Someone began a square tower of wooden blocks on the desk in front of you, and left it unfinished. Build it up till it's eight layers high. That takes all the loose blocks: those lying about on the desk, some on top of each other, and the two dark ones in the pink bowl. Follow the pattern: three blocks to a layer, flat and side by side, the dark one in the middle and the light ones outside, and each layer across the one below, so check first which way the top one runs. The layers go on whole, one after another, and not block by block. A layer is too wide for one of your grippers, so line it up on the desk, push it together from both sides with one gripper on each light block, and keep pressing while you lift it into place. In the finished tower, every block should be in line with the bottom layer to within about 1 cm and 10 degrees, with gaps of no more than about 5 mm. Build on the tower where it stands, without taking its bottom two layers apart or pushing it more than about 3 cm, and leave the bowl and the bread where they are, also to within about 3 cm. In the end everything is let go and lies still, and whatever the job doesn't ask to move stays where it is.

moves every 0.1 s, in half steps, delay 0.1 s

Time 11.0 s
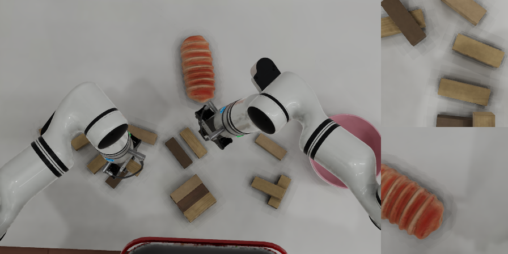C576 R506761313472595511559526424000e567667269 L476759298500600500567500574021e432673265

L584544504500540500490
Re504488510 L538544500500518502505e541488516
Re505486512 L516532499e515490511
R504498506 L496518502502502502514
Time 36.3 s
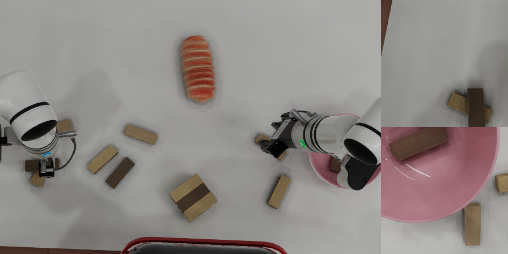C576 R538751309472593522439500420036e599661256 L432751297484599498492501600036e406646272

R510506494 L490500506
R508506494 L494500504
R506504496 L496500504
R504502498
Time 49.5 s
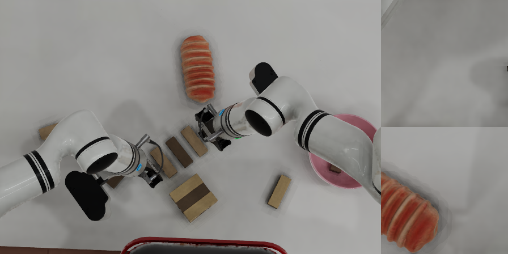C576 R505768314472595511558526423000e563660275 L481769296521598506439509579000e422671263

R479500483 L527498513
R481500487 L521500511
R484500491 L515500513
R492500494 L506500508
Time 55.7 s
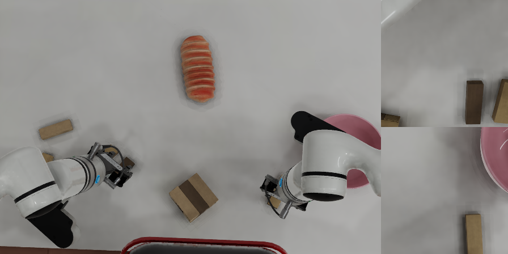C576 R542754279500600500589500454036e591649272 L465752296521594527423499564036e403667248

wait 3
R504520510 L498522496
R511540520 L494546492
R513556519 L493564486
R511562518e493548476 L493568488
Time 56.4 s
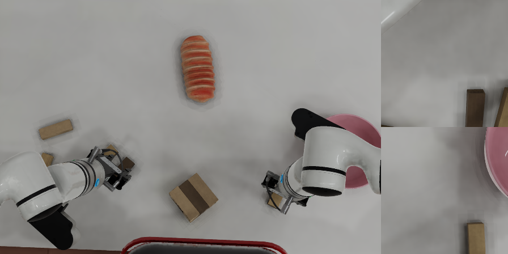C576 R544760282501600501589500454036e590652271 L464759295521594527423499564036e403669246

R504550508e495546474 L498552492
R500532500 L500534496
R496514498498502502478 L506514500500498498479
R496506500500502502478 L504504500500498498479
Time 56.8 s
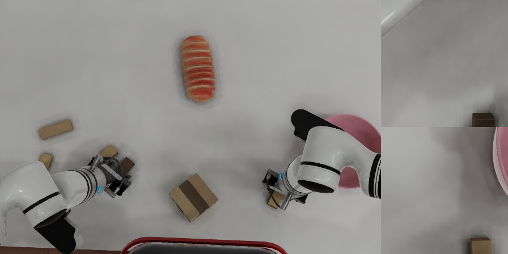C576 R545768284501600500589500453029e589658268 L463767294521594527423499563030e405671243

R496502498500502500486 L504500502500500500485
R496500498500500500494e502514490 L502498502500500500494
R496476498500498500479e510502494 L502474502500500500479
R498452496498500500479 L502450502500500500479
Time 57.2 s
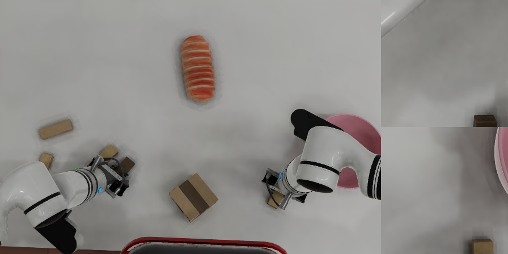C576 R545767284501600500588500453021e589659267 L463766294521594526423500563021e405671243

R498462500500500500480 L502462504502500500480e494496496
R498486504 L502486504e500504492
hold
hold
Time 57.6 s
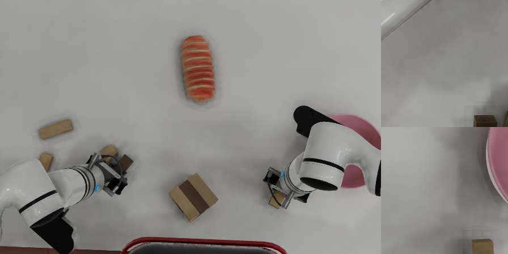C576 R545762283501600500588499452021e591657267 L463761294521594527422499563021e404670243

hold
hold
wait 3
L524486507500504500490
L551474512500506500490
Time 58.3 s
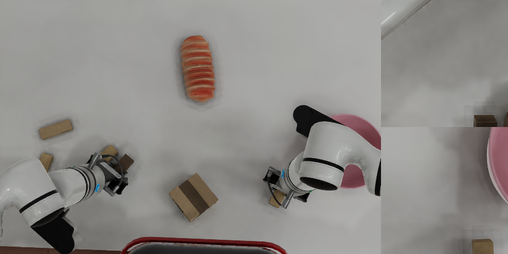C576 R545762284501600500588499453021e591657267 L464761294521594527423499563021e405671245

L592474538500510498490
L611484559500514498490
L627490558502518498490
L632496540500518500490
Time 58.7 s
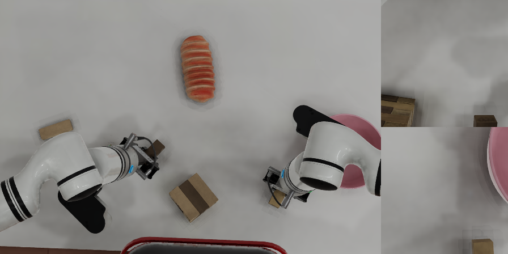C576 R545762284501600500588499453021e591657267 L482757302524594525428500569021e417672256

L638502508498518500490e616510545
L640504490500516500490e617506529
L603532481498512500490
L568556489500510500490
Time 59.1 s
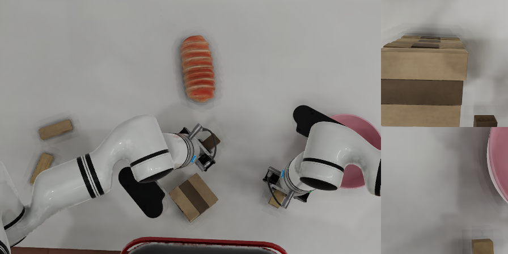C576 R545762284501600500588499453021e591657267 L512758303528594521438501578021e439674265

L522556495500502502505
L508536498e514492509
L498518502500500500514e501484520
L496506504500502502507
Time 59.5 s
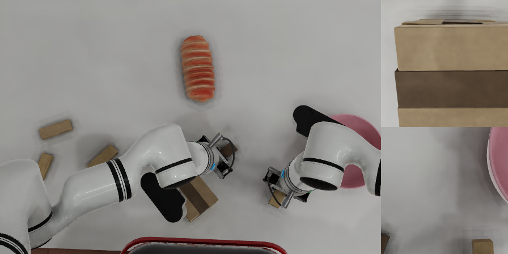C576 R545762284501600500588499453021e591657267 L515766302528594521439501579022e446674266

L496500504
L498498502
R474498511500510502490 L488476505
R451496524500522502490 L480454507e465472530
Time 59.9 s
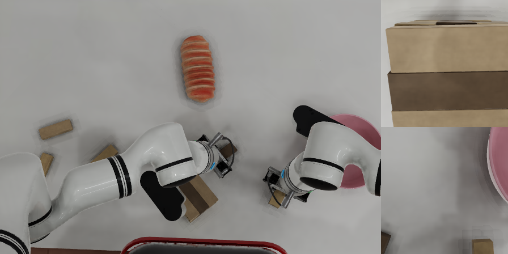C576 R544762284501600500587499451021e589657268 L515766303527594520439500580028e444672268

R410492546500542500490 L435456523502496500509e429468527
R389490559500558500490 L395468535502496500509
R400512548500544502490 L363482536500492502506
R435534531500530500490 L367482530500492500500
